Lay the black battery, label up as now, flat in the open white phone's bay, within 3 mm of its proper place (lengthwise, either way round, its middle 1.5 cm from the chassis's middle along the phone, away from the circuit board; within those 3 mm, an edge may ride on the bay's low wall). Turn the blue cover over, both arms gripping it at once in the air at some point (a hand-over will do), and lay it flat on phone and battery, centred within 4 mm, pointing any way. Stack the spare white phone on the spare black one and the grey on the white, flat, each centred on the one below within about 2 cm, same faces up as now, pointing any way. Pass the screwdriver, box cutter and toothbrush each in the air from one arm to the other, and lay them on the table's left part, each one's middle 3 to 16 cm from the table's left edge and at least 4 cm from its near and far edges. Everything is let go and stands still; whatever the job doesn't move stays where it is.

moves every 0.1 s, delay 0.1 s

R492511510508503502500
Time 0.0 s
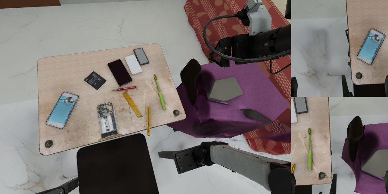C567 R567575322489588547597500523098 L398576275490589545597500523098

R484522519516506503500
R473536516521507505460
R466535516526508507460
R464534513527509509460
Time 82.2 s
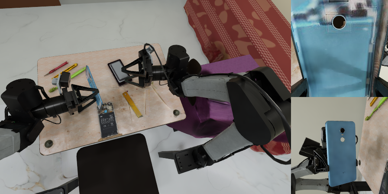C567 R491610318401506487505599511097 L471616302588522543524403501072

R486504480491487506500 L526463496511518479500
R476507488491494503500 L522468498509514483500
R474511491490497499500 L515474499507510488500
R478515498490499496500 L512481500505507492500
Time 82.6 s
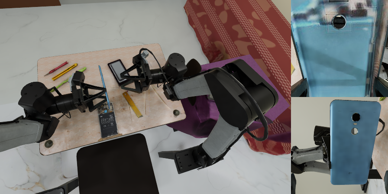C567 R488610311403498475497600503097 L479616303595505531505400502072

R488512503493501497500 L506485499504505496500
R495510504495501497500 L503488497503504499500
R497510503496501498500 L502486497504503500500
R497510502496500498500 L502486497505503500500
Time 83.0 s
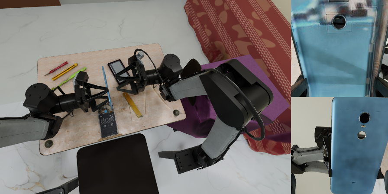C567 R485610311404497474497600500097 L480617303596503528502400506072

R497510502496500498500 L502483497507503499500
R497510502496500498500 L502481497508503499500
R497510502496500498500 L502481497508503499500
R497510502496500498500 L502481498508503499500
R497510502496500498500 L502481497508503499500
R497509502496500498500 L502481498509503499500
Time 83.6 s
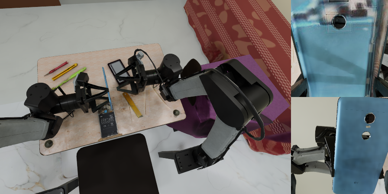C567 R485611311404498474498600500097 L480617303596504528502400508072

R497507502497500498500 L502481497508503499500
R498503501 L502481497509503499500
R498501501 L502481497509503499500
R498501500 L502481497508503499500
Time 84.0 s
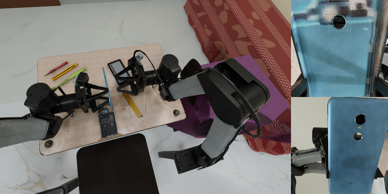C567 R485613311403498474499600497097 L480617303596504528502400508072

L502481497508503499500
L502481497509503499500
L502481497509503499500
L502481497509503499500
L502481497508503499500
L502481497508503499500
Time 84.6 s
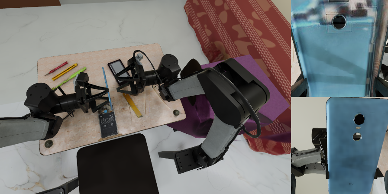C567 R485613311403499474500600496097 L481617303596504528502400508072

L502481498508503499500
L502481498508502499500
L502481499508502499500
L502481499508502499500
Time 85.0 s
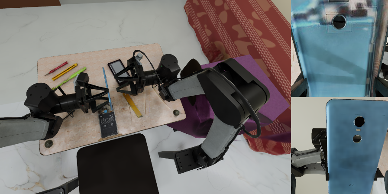C567 R485613311403499474500600497097 L481617303596504527502400508072

R493502500499500502500 L501491500504501500500
R485504500498500503500 L500500500500500500500
R481506499497500503500
R482505498496500502500
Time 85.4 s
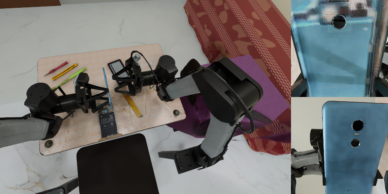C567 R481615311404498473499600495097 L481618303596504527502400509072

R486503498497500502500
R487503499497500502500 L500498500
R490505499496500501500
R493505499496500501500 L500498500
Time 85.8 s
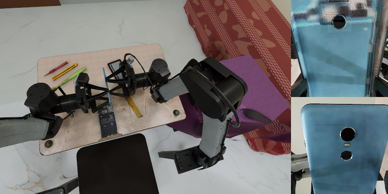C567 R476618310404496472498600492097 L481618303596504527502400509072

R496503499
R497501500
R499498499
R501495499499499500500
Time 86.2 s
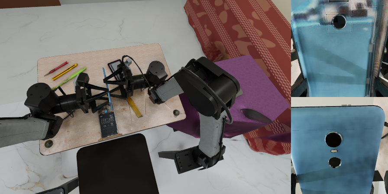C567 R475619309404496472498599490097 L481618303596504527502400509072

R502495499
R502495499
R502495499
R502494499
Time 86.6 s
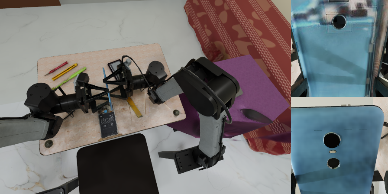C567 R475619309404496472499599490097 L481618303596504527502400509072

R502494499
R502494499
R502494499
R502494499
R502494499
R502494499
R501494500
R501495500
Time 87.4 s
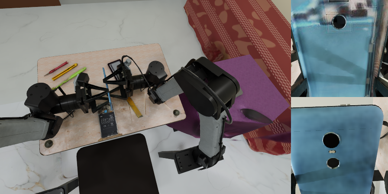C567 R475619309404496472499599489097 L481618303596504527502400508072

R501497500
hold
hold
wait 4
R500499500500500500473
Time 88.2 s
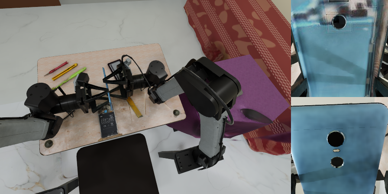C567 R475618309404496472499599489097 L481617303596504527502400508072

R500500500500500500473 L500500500
R500501500500500500480
R500501500500500500493
R500501500500500500494
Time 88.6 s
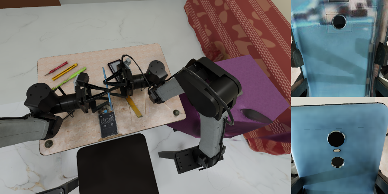C567 R475618309404496472499599489072 L481617303596504527502400508072

R500501500500500500494
R500501500500500500504
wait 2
L500501500500500500520
L500500500500500500520
L500501501500500500514
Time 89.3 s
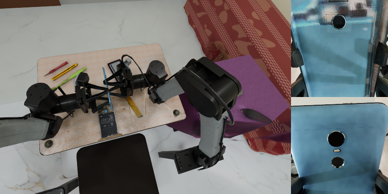C567 R475618309404496472499599489072 L481617303596504527502400507090

hold
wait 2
R512519500492504488500 L483500492500502500500
R524538500484508477500 L467499484500503500500
R527549485481512461500 L445499486500498500500
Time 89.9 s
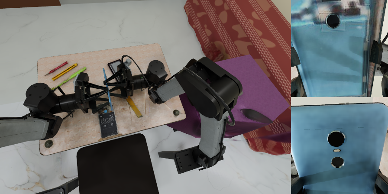C567 R477621308404501473506598483072 L477617302596504526502400508091

R523553474483514450500 L433497490501492500500
R516543466490511447500 L430495502503485501500
R514538459495507445500 L430495510503481501500
R515531461500502445500 L432501515500479501500
